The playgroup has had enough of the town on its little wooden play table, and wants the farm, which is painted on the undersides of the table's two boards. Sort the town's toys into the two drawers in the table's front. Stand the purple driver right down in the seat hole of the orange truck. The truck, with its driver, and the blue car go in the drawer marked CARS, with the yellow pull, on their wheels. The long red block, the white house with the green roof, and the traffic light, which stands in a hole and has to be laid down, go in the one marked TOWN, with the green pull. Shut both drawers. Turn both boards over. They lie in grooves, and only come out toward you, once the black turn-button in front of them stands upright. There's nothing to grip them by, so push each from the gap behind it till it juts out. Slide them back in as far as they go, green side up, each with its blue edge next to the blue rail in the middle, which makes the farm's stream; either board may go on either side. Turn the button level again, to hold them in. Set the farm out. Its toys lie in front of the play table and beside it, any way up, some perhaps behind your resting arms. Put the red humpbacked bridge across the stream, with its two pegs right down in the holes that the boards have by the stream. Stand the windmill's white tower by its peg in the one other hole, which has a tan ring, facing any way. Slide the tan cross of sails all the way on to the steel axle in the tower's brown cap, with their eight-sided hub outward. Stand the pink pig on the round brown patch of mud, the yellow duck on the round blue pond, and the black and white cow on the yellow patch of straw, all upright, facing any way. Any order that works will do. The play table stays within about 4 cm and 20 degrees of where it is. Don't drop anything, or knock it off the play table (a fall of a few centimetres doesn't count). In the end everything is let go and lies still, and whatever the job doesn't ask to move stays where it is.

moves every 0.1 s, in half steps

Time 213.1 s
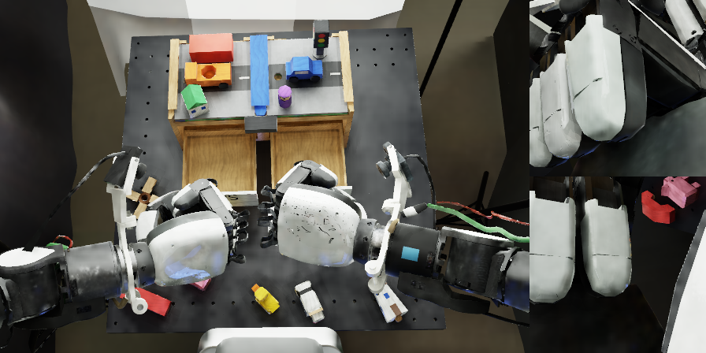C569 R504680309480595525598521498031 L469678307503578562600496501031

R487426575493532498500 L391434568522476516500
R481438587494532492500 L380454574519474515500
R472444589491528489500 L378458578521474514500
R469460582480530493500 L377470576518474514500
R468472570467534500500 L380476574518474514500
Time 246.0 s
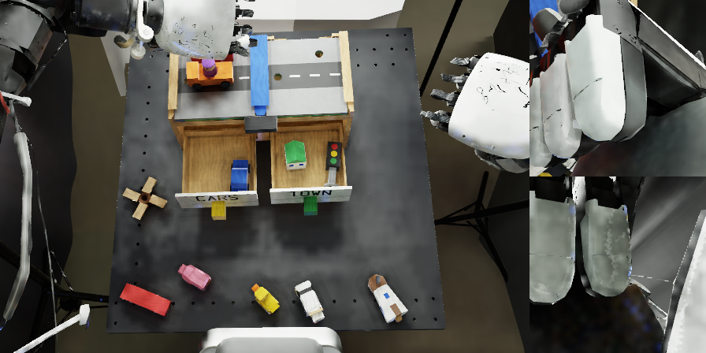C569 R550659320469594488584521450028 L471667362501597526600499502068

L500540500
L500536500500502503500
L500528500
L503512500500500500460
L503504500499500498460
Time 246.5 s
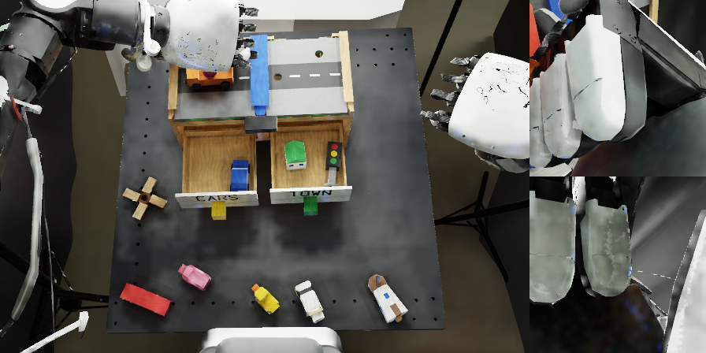C569 R550659320469594488584521450028 L472673362500597526600500502059

L500500500500500500460
L500500500500500500460
L500500500500500500460
L500500500500500500460
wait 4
L502488499
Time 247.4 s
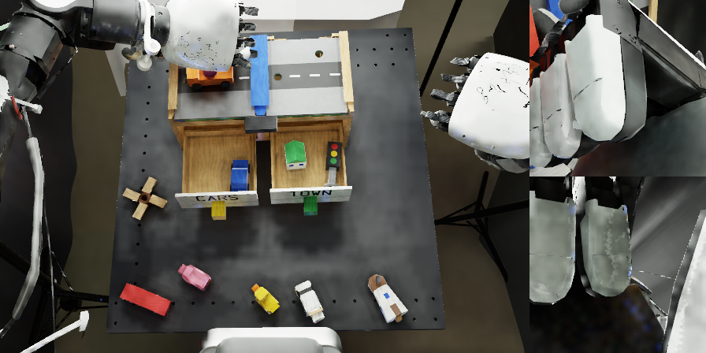C569 R550659320469594488584521450028 L472673362500597526600500502058

L502474499
L507450492
L513430485499500498490
L526428468493502498490
L536438455492502499490
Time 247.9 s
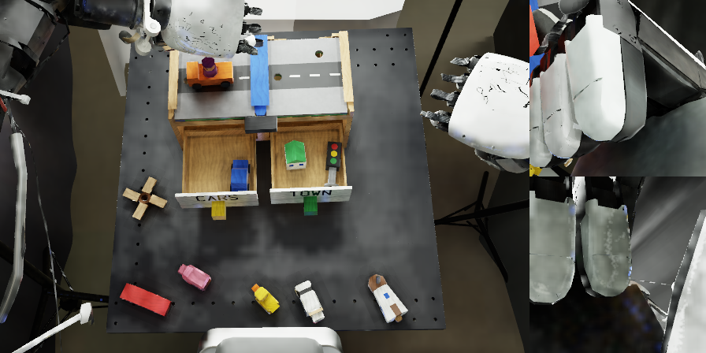C569 R550659320469594488584521450028 L475661358499598521600500503058

L552466433489504499490
L564488419486504498490
L569508407482504499490
L572518400480504500490
L572526400480502500490
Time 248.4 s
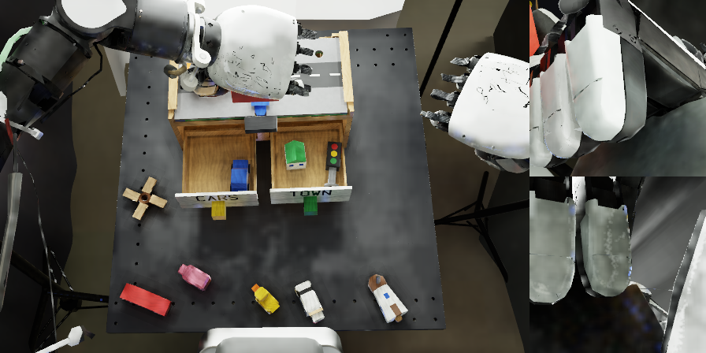C569 R550659320469594488584521450028 L490660337500600504600500502058

L571528402482502499490
L559544419484504499490
L547558434487504500490
L528570458491500502490
L518570474
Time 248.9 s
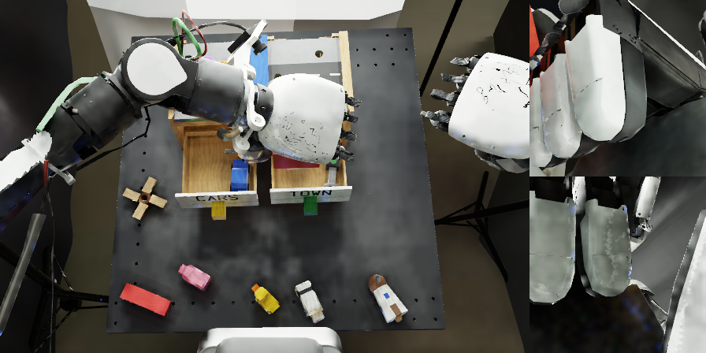C569 R550659320469594488584521450028 L501673321500600493600500502058

L509556488
L504542495
L502522499
L502506499
hold
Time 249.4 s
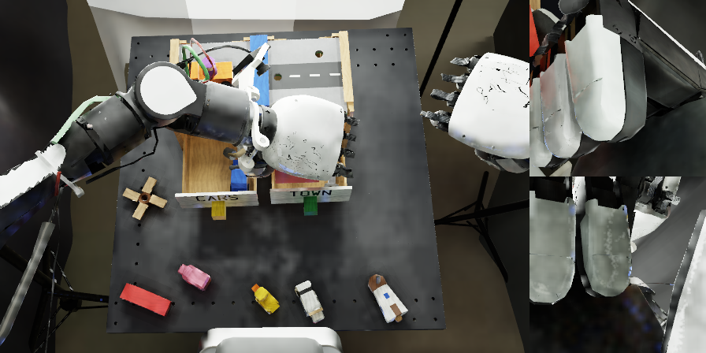C569 R550659320469594488584521450028 L501681320500600492600501502058

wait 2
L501504502497500500490
L503510500
L504520502
L504528499
L504530499
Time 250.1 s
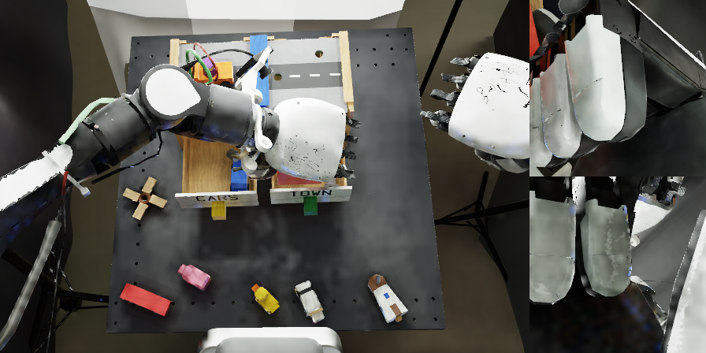C569 R550659320469594488584521450028 L502684320500600491600500502058

L503530500499500498490
L502522499
L500516500
L500506500498500501517
L500502500500500500517
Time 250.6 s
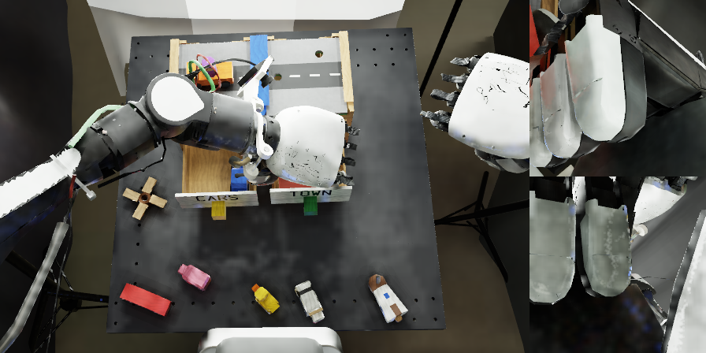C569 R550659320469594488584521450028 L503688320500600490600500502059

L500500500500500500513
L500500500500500500508
L500500500500502500506
L500500500500502500505
L500500500500500500505
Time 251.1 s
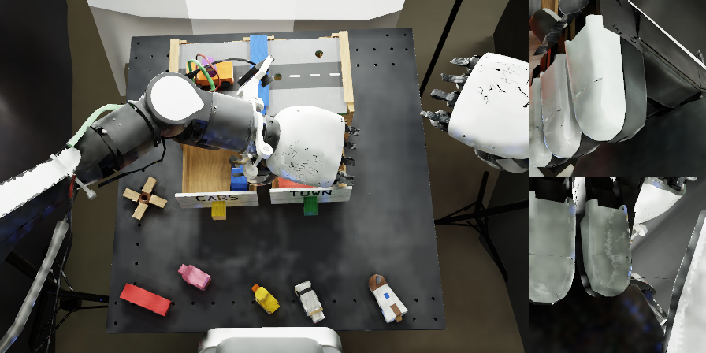C569 R550659320469594488584521450028 L502688320501600490600500501064

hold
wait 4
L500488500
L500474500
L496454505502494496500
L492444509505490494500
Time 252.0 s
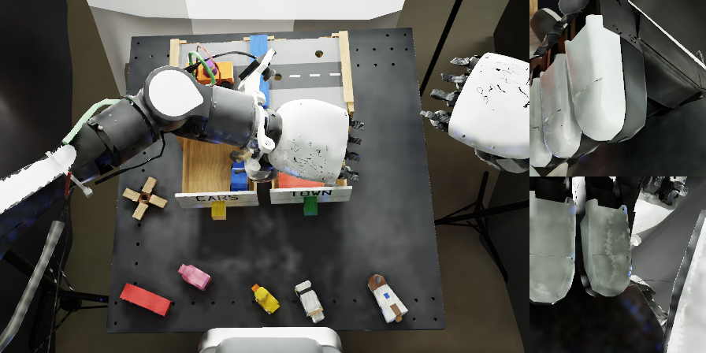C569 R550659320469594488584521450028 L503682320502600490600498503065

L476442521510476487493
L465442527514464482493
L451452535517450479486
L442462539519440478487
L437470543519434483486
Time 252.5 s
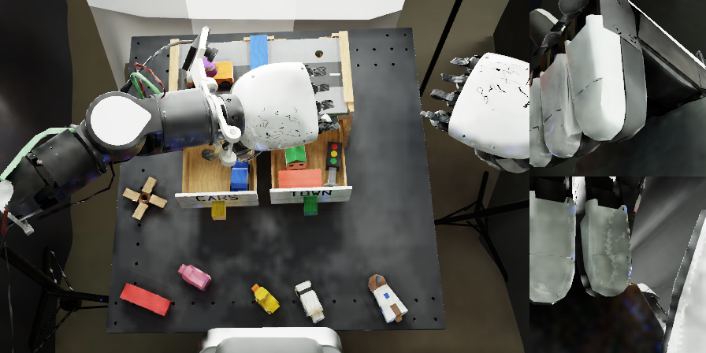C569 R550659320469594488584521450028 L497670327518598506593481532055

L433476541517430487491
L434476543516430495494
L438480540510430500500
L444484538502432506500
L450486540497434510500
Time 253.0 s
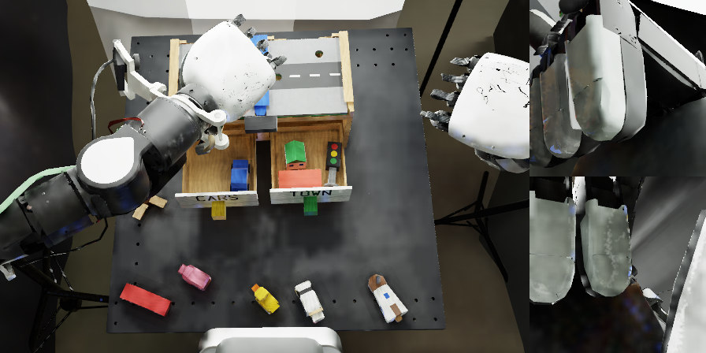C569 R550659320469594488584521450028 L479665340507596528554473580046

L460484540492436516500
L465486540486438518500
L472492536480442520500
L475496537477446520500
L485504529479454516500
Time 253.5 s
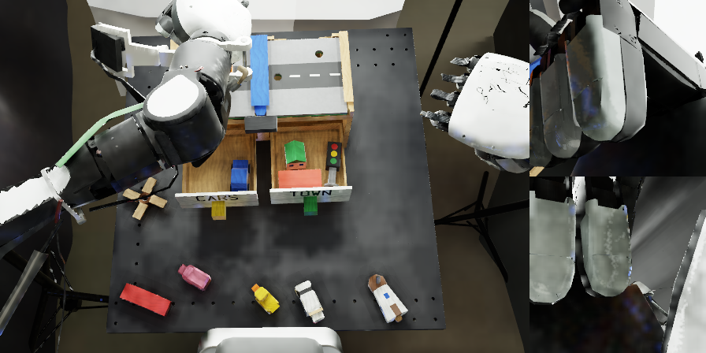C569 R550659320469594488584521450028 L468663349480598510510491599046

L491510524481462512500
L497516515488472507500
L499514511494482505500
L500508507497492502500
L500506503
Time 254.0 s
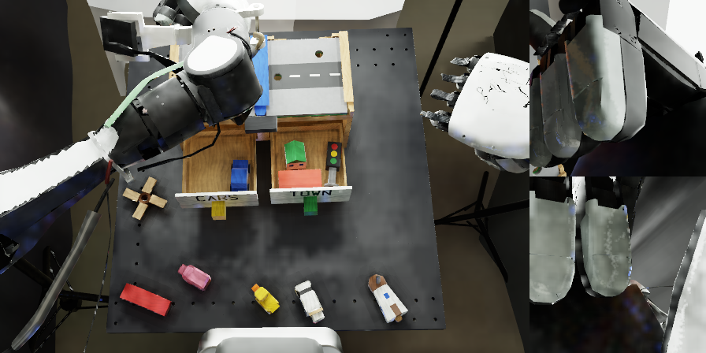C569 R550659320469594488584521450028 L467665352475597499493499600046

hold
hold
hold
L500510500
L500516500
L499530498
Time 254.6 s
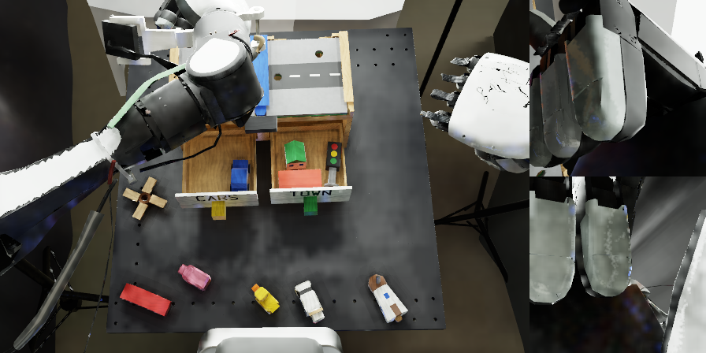C569 R550659320469594488584521450028 L467667352475597498493500600046

L498538501
L499534498
L500526500
L500512503501500502460
L501502502501500502460
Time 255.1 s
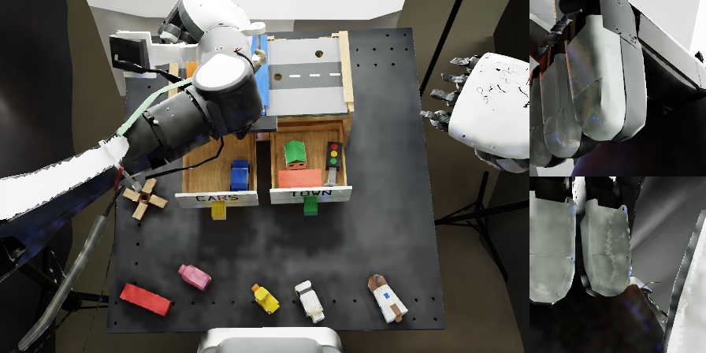C569 R550659320469594488584521450029 L466674352475597498493500600029

L501498502500500500469
L500500500500500500479
L498500501500500500479
L498500501500500500479
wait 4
L500488500
L502478499500502500490
L504468495504512499490
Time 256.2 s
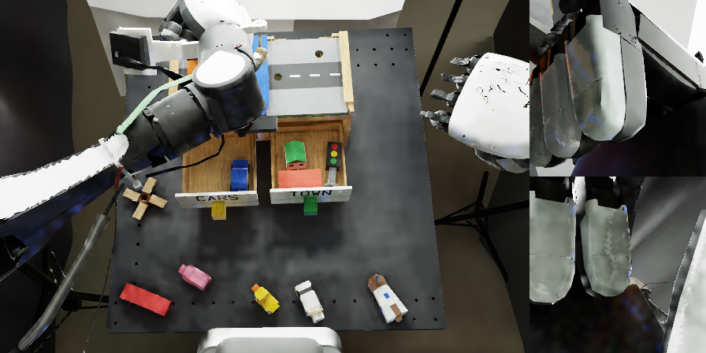C569 R550659320469594488584521450029 L467672351475597499495500600025

L504462492507518500490
L501466484513532500490
L500470480517544499490
L500482470519556498490
L496490468522560499490
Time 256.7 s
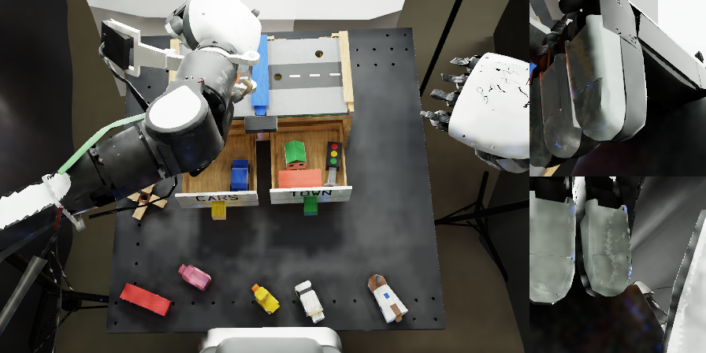C569 R550659320469594488584521450029 L470664348479595521530486594025

L492498463520562500490
L490500460517564499490
L490506460512564499490
L488512461506562498490
L488520461497562502490
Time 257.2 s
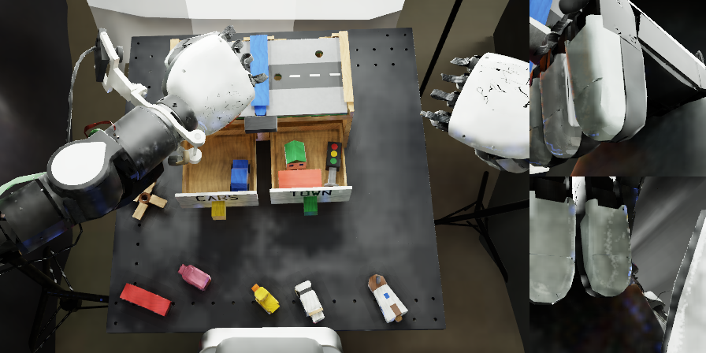C569 R550659320469594488584521450029 L472666339498592538575476562025

L491522462492564506490
L487528467488562517490
L491528472490560523490
L497538477491554522490
L504548479490548520490
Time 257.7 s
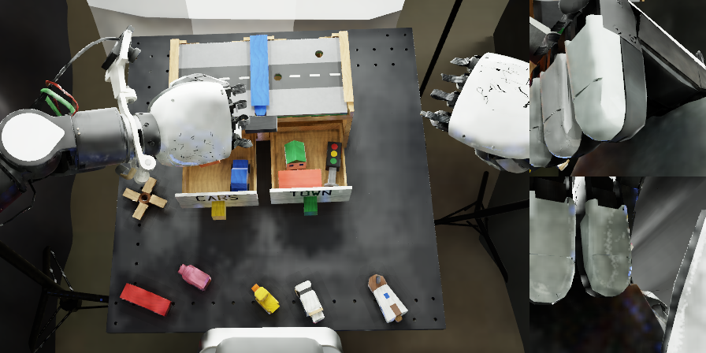C569 R550659320469594488584521450029 L470674331501595530598493519025

L508560484491536514490
L509570488493526510490
L506566491495514506490
L505556494497506502490
L503536498
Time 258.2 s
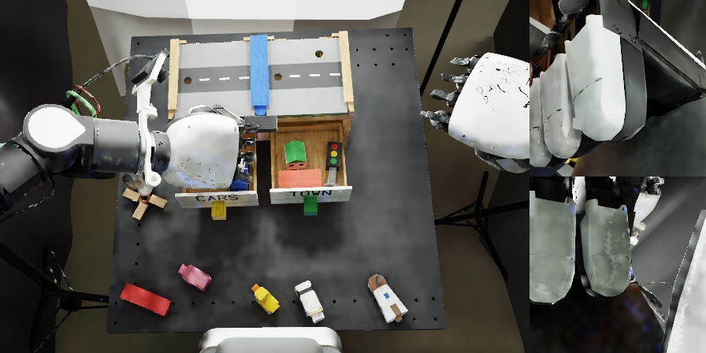C569 R550659320469594488584521450029 L471688329499596527600500502025

L502524499
L500510500498500501517
L503504500500500500517
L503500500500500500514
L502500499499500498508
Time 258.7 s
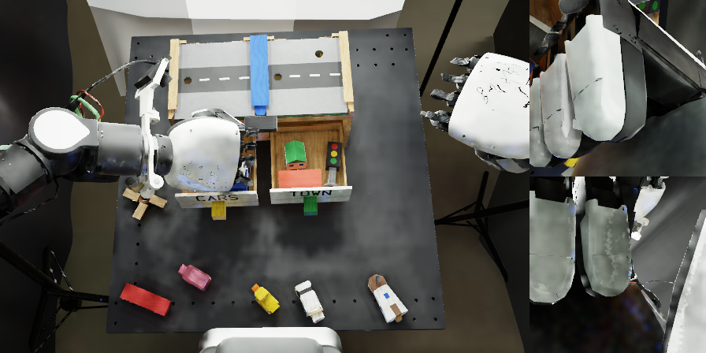C569 R550659320469594488584521450029 L471690329499597526600500502030

L502500499500500500506
L500500500500500500505
L502500499500500500505
L502500499500500500505
L502500499500500500505
L502500499500500500505
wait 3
R493504498503498500500 L500486500
R488508494504496499500 L500472500
R473516485508492497496 L502454493506502498500
